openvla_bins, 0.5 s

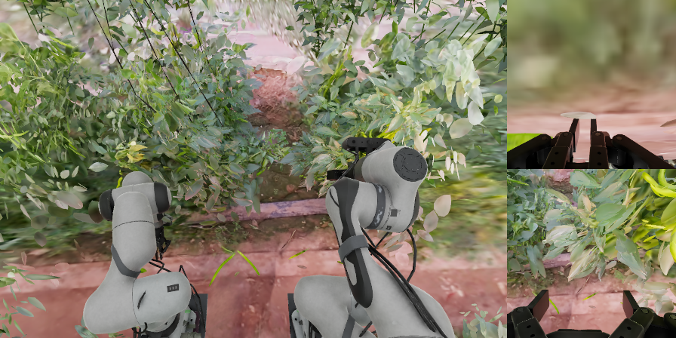R 287 28 918, -4 10 99, 100 4 4, 88. L -473 442 1482, 4 97 25, 100 -5 2, 17. Camera 1509, 2 -54 -84

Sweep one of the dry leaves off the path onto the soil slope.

128 128 128 128 128 128 255 128 128 128 129 128 128 48
